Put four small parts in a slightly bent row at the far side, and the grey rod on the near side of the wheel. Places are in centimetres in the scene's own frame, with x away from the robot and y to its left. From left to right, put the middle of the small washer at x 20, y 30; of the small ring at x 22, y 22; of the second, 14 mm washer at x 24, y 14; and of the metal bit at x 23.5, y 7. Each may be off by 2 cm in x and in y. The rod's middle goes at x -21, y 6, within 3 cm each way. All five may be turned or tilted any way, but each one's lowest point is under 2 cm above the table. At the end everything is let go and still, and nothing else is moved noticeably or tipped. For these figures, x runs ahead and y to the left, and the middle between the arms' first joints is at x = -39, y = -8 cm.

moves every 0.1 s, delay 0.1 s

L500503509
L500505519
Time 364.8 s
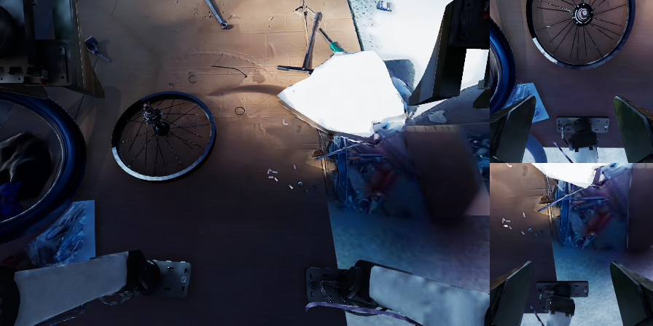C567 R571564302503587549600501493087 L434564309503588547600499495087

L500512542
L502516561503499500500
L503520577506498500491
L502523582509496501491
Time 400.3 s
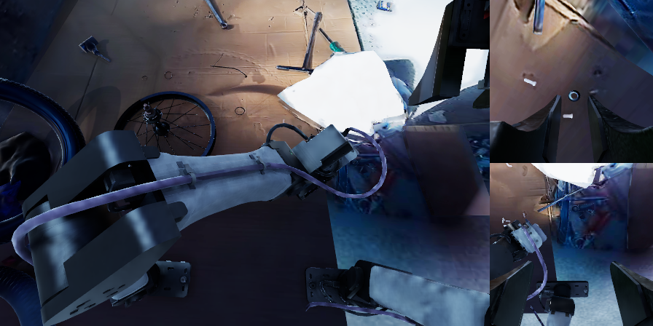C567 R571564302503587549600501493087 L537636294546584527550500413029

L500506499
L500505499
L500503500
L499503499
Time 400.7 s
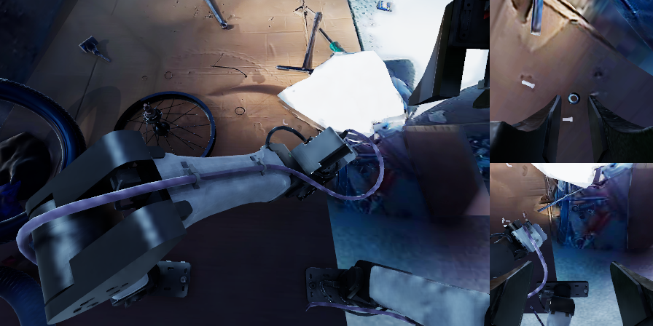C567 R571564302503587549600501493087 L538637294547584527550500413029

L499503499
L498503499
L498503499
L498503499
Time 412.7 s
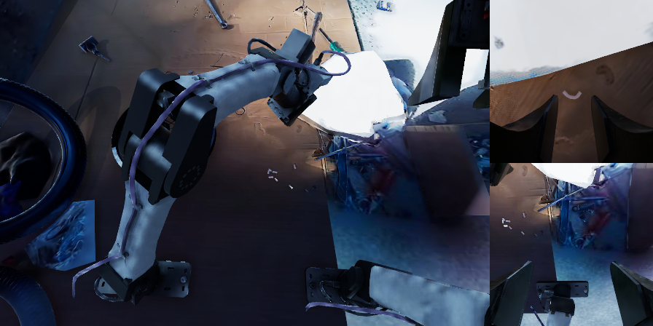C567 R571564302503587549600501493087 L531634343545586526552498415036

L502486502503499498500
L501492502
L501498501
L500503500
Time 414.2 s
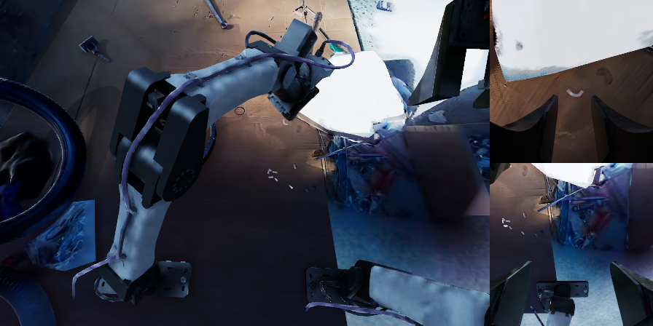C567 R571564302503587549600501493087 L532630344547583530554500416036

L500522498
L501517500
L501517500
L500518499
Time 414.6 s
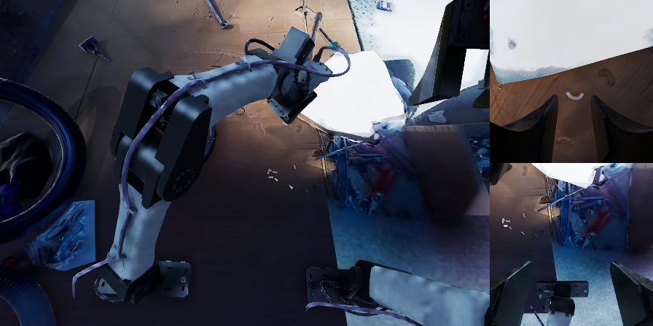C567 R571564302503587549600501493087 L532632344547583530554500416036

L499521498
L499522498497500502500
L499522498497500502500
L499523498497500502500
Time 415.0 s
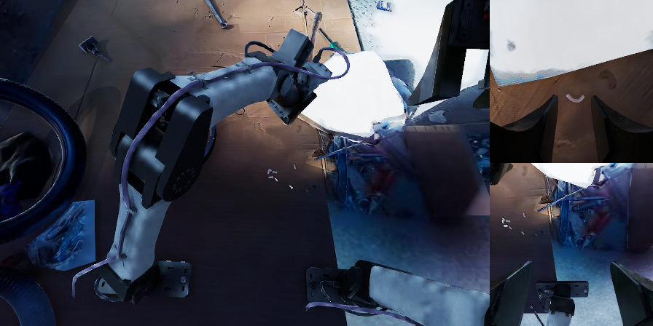C567 R571564302503587549600501493087 L532633344547583531554501416036

L498523497497500502500
L498522496497500502500
L497522496497500502500
L498520497497500502500
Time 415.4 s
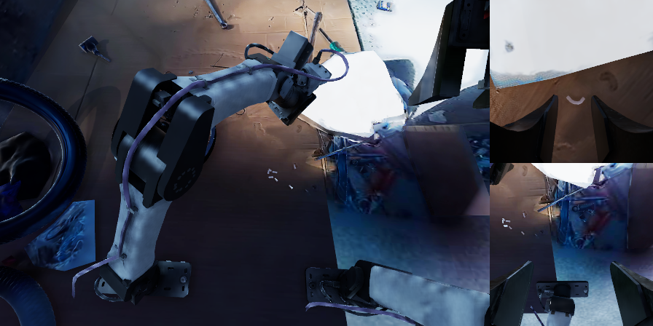C567 R571564302503587549600501493087 L532634344547582531554501416036

L498518497497500502500
L498517497497500502500
L498517497497500502500
L498516497497500502500
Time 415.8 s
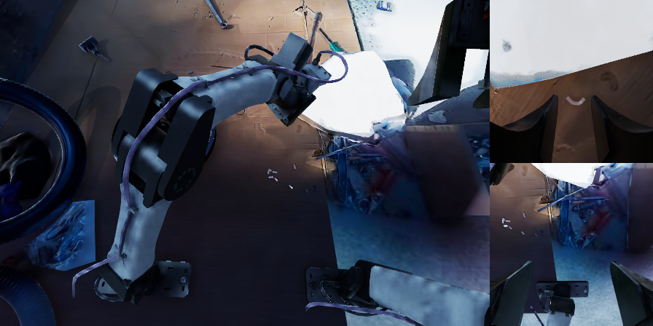C567 R571564302503587549600501493087 L532635344547583531554501416036

L499512497
L499506498
L499506498
L499505498
L499505498
L499505498
L499505498
L499505498
L499505498
L499505498
L499505498
L499505498
L499505498499500501463
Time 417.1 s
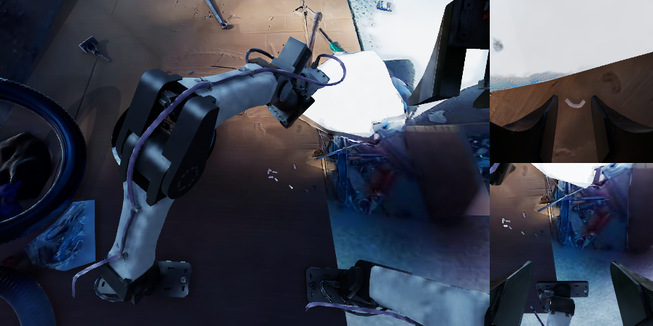C567 R571564302503587549600501493087 L532637344547583530554500416036

L499505498499500501463
L498505498499500501480
L498505498499500501479
L497505498499500501479
L498498498
L499491498
L498479499
L498468499
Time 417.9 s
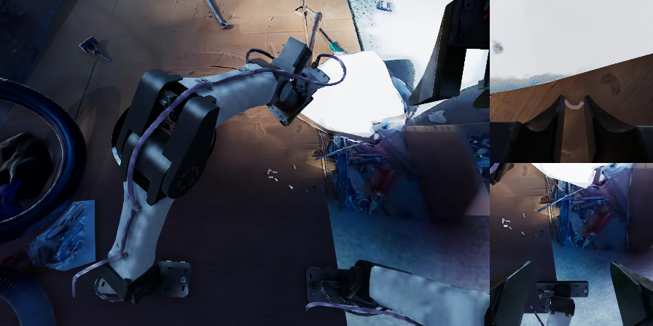C567 R571564302503587549600501493087 L532637344547583529553500415021

L498469498
L499469499
L501471501
L502471503503500498490
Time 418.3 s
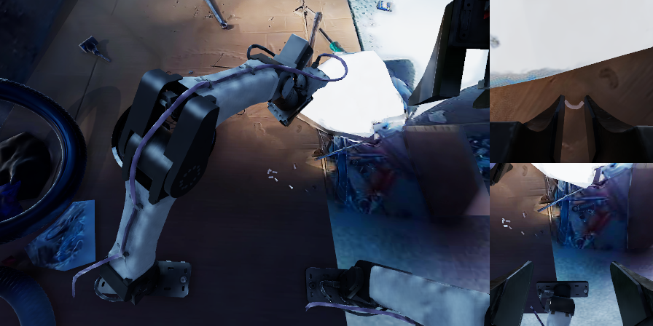C567 R571564302503587549600501493087 L531637343545585526553498416021

L503470505504500498490
L503470505504500498490
L503473505504500498490
L502478503503500498490
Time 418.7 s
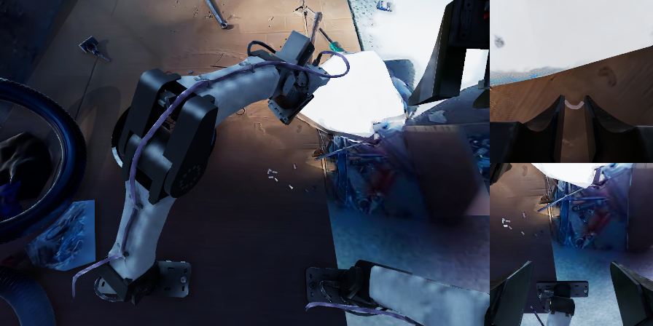C567 R571564302503587549600501493087 L531634344545585527553498416021

L501482501503500498490
L501483502503500498490
L501484502503500498490
L501488502
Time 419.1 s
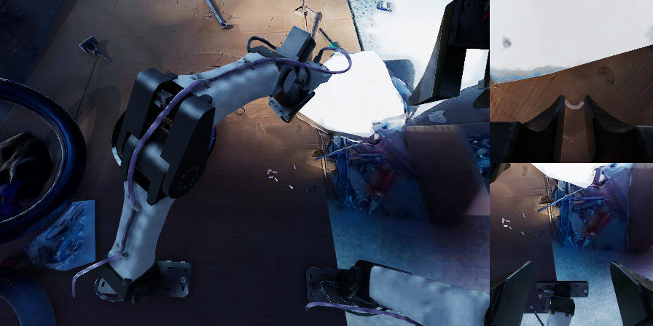C567 R571564302503587549600501493087 L531631344546585528554499416021

L501495501
hold
L500503500
L500503500
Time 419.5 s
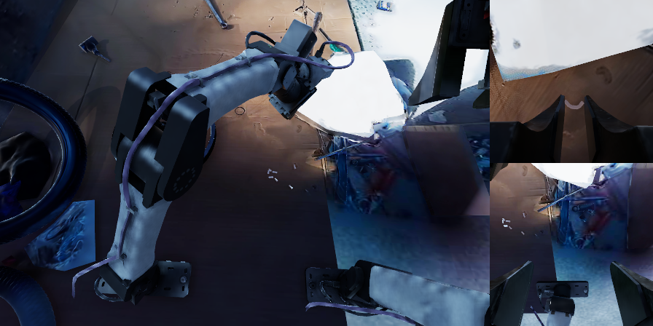C567 R571564302503587549600501493087 L532629344546584529554499416021

L500503500
L500503500
L500503500
L500503500
L500502500
L500503500
L500502500
L493499506500498500490
L486495512500496500490
L469490526501488498490
L453484539502480497490
L436483552504470496490
L429482558507463494490
L430484560509459494490
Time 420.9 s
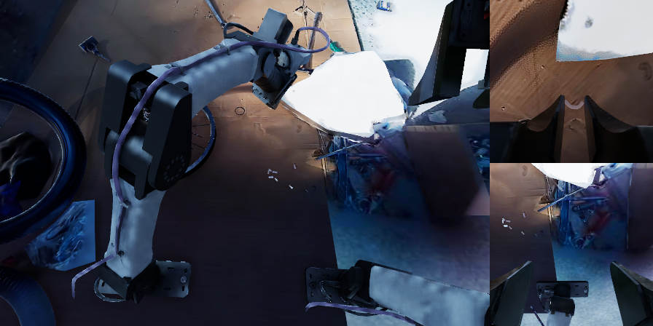C567 R571564302503587549600501493087 L514628357539583539572499431021

L433488560511458494490
R497508502499495500500 L434492561511460495490
R494515504498489500500 L433496563511462495490
R488530508496475499500 L435502562509472496490
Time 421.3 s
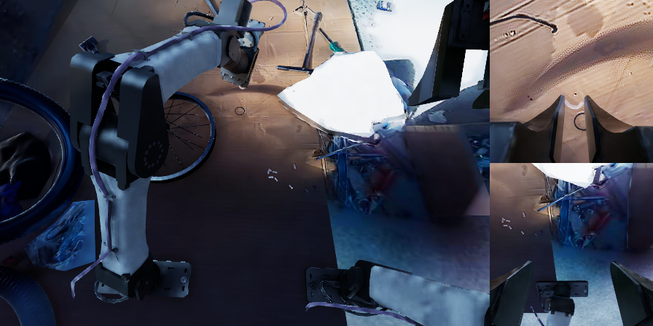C567 R571565301502588548600501494087 L495625372524579556591501459021

R483537512496462499500 L439511562507480497490
R479539515497451499487 L451523547503489499490
R478537517497446499487 L463529535500494500490
R479538517497443498479 L477531521
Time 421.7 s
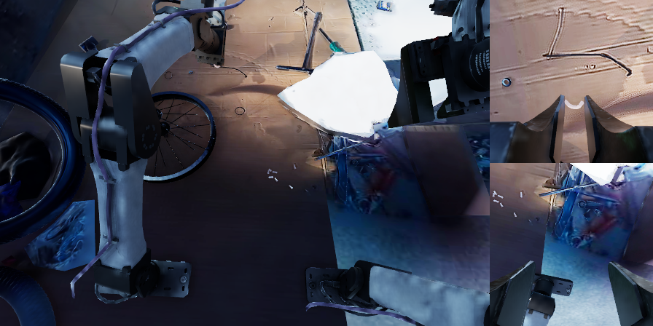C567 R568577303487592538595501532075 L474624391512573567598501482021

R479539515497442497487 L484530516
R480538512497442497479 L490532508
R480536510497442496487 L495532506498502500490
R481537507497442496479 L497531504498503500490
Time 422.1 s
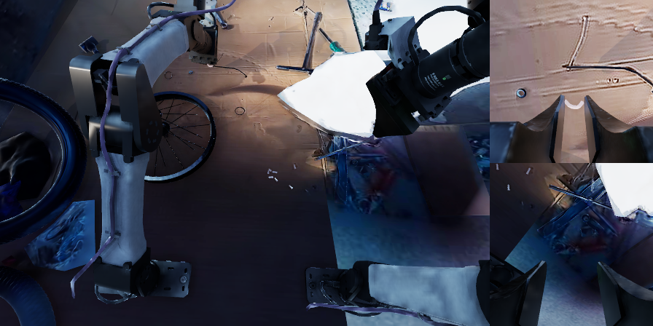C567 R563588308475594522565499576049 L472628394510574567599501483021

R482539503496442495487 L497531504
R483541502497442495488 L497529505
R485543503498443494495 L497530504
R487549503500443492500 L498530503
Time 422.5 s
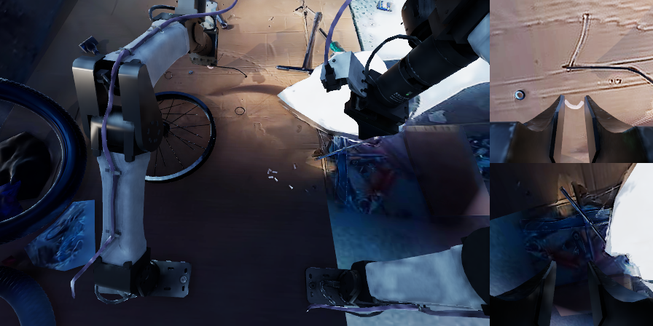C567 R558598310472596507521499598034 L471629394511574567598501483021

R490554504501443491500 L498529503
R493557505501455493500 L498528503499502499515
R495557507501468495500 L498527502499502499515
R498547507501482497500 L497526502499502499513
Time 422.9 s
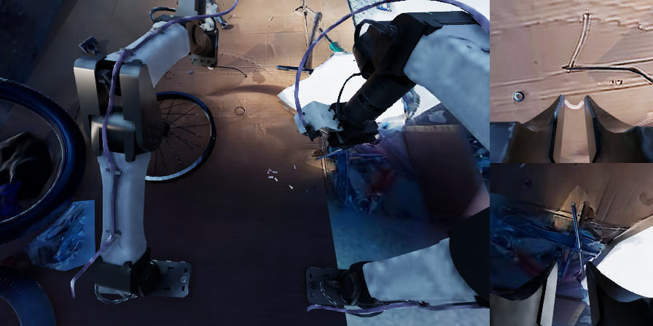C567 R554614311478597494472500596032 L471630394511574567598501482028

R499536506501489498500 L497525502
R499521504501494499500 L497520503
R500513500500496499500 L499515501
R500509496498497499500 L501506501
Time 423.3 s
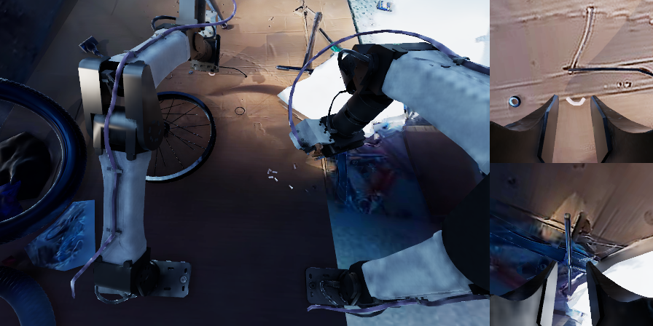C567 R554623314480598495463497593032 L470636395512574566598501482035

R500508494496497499500 L502499501
R500507492496498499500 L502498500
R500507491495498498500
R500506492496498499500
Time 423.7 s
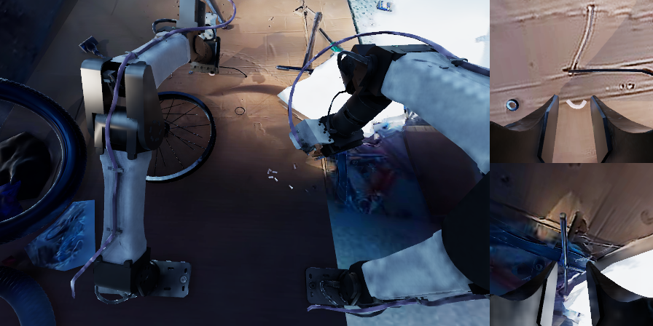C567 R554624314480598496462496592032 L471637395513574566598500481035

R500505493496499499500
R500503494497499499500
R500501495
R500500495
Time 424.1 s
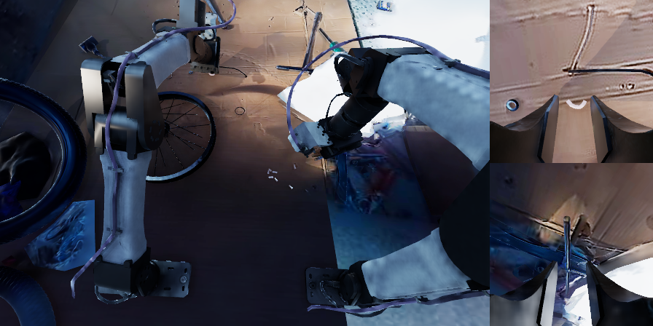C567 R554625314481598494460498592032 L471637395513574566598500481035

R500500496
R501500496
R500499496
R500500497
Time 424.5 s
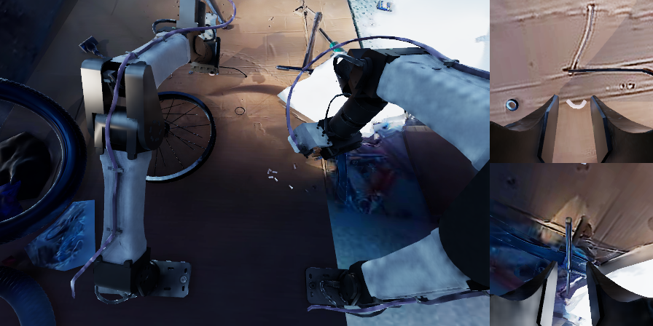C567 R554625313482598493460499592032 L471637395513574566598500481035

hold
hold
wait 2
R498504499 L499492500
R496508498500501500500 L499487500
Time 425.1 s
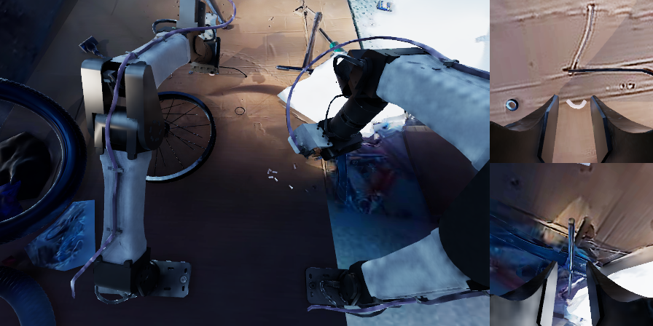C567 R554626312482598492460500592032 L471637395513574566598500481035

R495511499 L499479500
R496512503502502501500 L500471500
R498511508504503501500 L497458498
R498511511505503501500 L494448494501499500500
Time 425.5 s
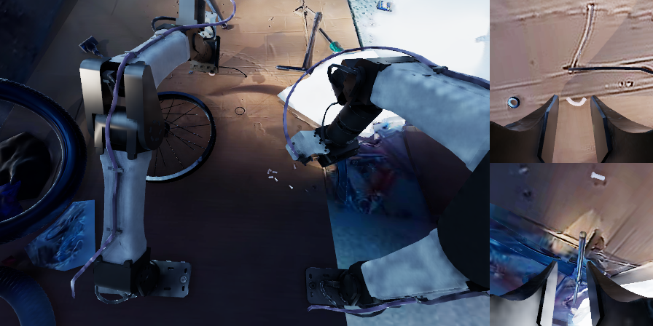C567 R553629309482598488459504591032 L471635395512575565598500481035

R498511512505503501500 L483434482499495500500
R498511513505503501500 L472416474499492500500
R498511513505503501500 L458404467500487500500
R498510512505502501500 L449404462500483500500
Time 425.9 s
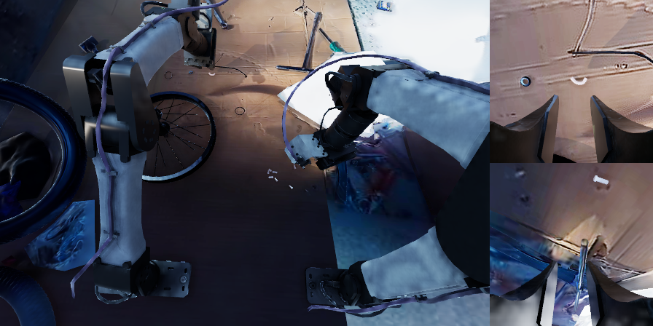C567 R553633309482598488459504591032 L466621389510578562599500483035

R498507512505502501500 L442417454498479500500
R498504512505502501500 L440434447494478500500
R498502512505502501500 L438452440491477500500
R498502511504502501500 L436463436489476500500
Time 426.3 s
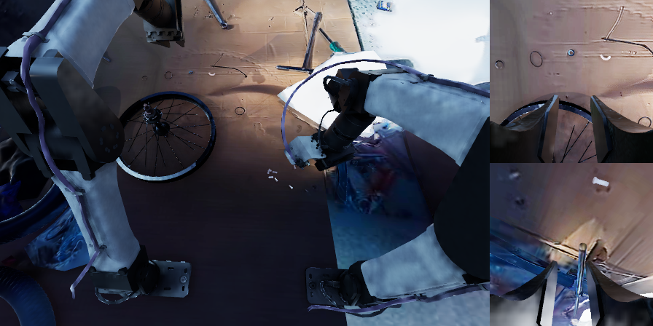C567 R553634309482598488459503591032 L451599380501577564600499499035

R498501510504502501500 L434471433489476499500
R498501510504502501500 L433473432490476499500
R499501509504502501500 L434474432491477499500
R499500506503502501500 L435473432492478499500
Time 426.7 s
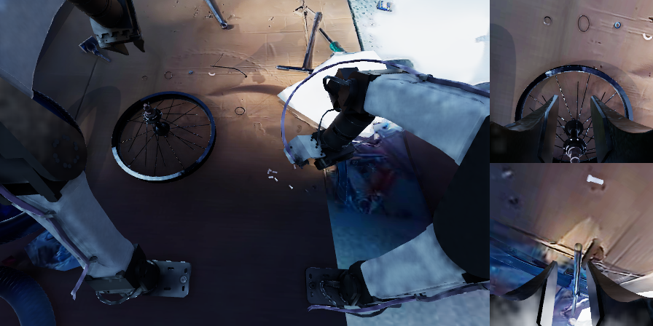C567 R553634310482598490460502592032 L430591364489582556598499521035

R499500504 L438473433493481499500
L439475432493484499500
L448477437495489499500
L457480442496495499500
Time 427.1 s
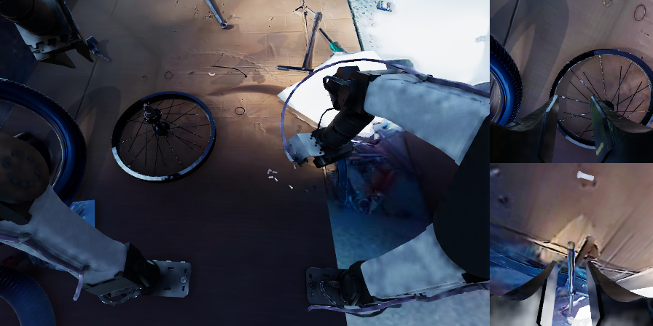C567 R553634312482598493461499592032 L407584347478585548591500542035

L473484455497500499500
L485486466497503499500
L497490478498504498500
L504492484498504498500
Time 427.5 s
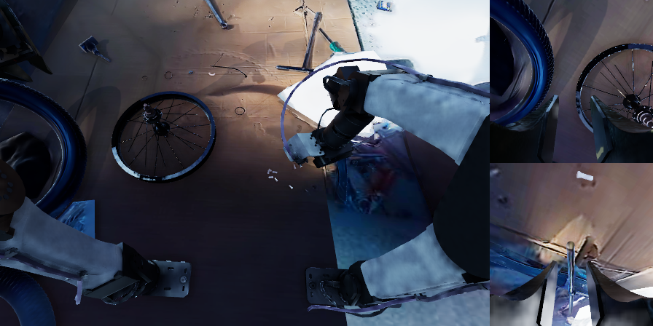C567 R553634312482598493461499592032 L394581336475586545588501547035

L506490488499503499500
L506490489
L505489490
L505489490
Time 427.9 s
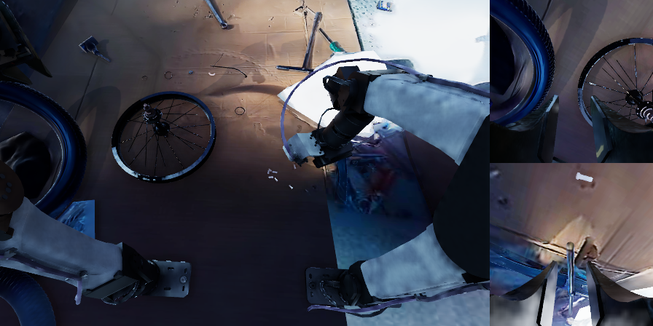C567 R553634312481598493461499592032 L394582335477587544589501545035

L504489492
L503490494
L501492497
L499496500
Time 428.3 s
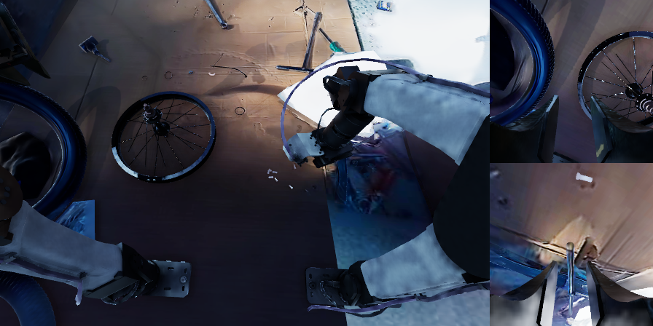C567 R553634312481598493461499592032 L396579332478587544590501544035

L499499501
L499501502
L499502502
L499502502
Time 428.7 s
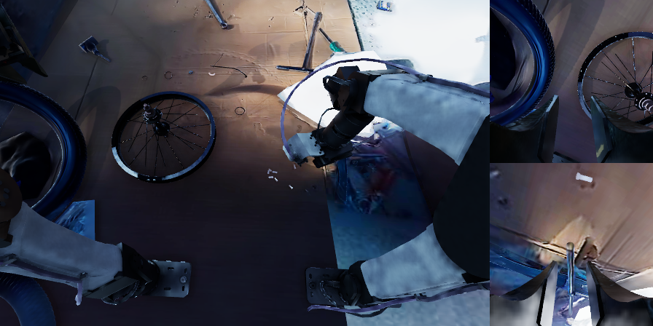C567 R553634312481598493461499592032 L396578332478587545590501544035

L499502501
L499502502
L499502501
L499502501
L499502501
L499502501
R500500499499500500468 L499502501
R500500499499500500468 L499502501
R500500499500500500484 L499502501
R500500499500500500493 L500502502
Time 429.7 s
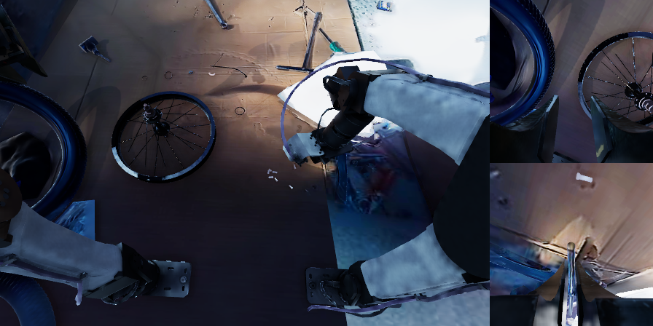C567 R553634312481598493461499592008 L396578332478587545590501544035

R500500499500500500493 L500502501
R500500499500500500493 L500502501
R501497496 L499501501
R502493493 L500501501
R503488486500501500493 L500501501
R503483478500503500493 L500502501
R500475471500506499493 L499502501
R496470469501508499493 L500501501
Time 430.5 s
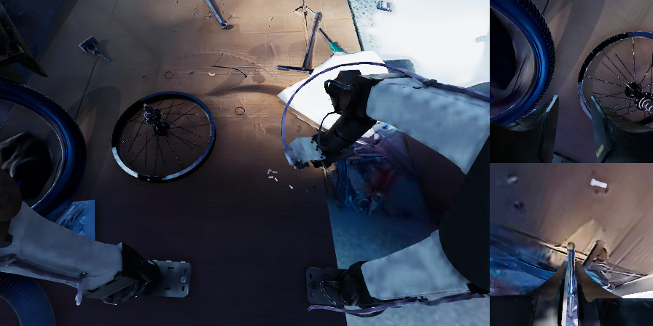C567 R553633306481598492462501593008 L396578332478587545590501544035

R493472472501508499493
R491477473500507500493
R493485482500505500493
R497491489500504500493
